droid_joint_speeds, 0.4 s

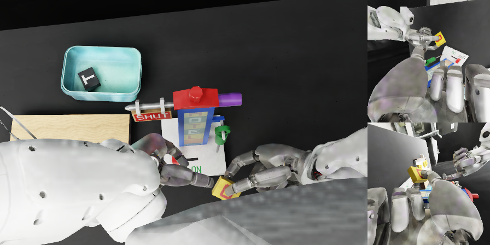R joints 109 -28 -71 105 12 -12 23, 296 -44 119, -30 91 -27, -51 9 86, 13, tips -41 -85 194, -41 -105 195, -24 -79 96, -4 -83 91, 16 -88 80. L joints 131 -24 -57 122 8 -30 -20, 312 18 203, -31 -60 -74, 63 45 -63, 60, tips -51 60 200, -50 131 200, -25 76 99, -5 79 94, 14 82 84. Camera 191 54 871, 31 -5 -95, -17 -99 0

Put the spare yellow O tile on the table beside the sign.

[-0.07, -0.06, 0.03, 0.08, -0.48, -0.58, 0.00, 0.90, 0.000, 0.000, 0.000, 0.000, 0.000, 0.000, 0.000, 0.000, 0.000, 0.000, 0.000, 0.000, 0.000, 0.000, 0.000, 0.00, 0.00, 0.00, 0.00, 0.00, 0.00, 0.00, 0.35, 0.000, 0.000, 0.000, 0.000, 0.000, 0.000, 0.000, 0.000, 0.000, 0.000, 0.000, 0.000, 0.000, 0.000, 0.000]
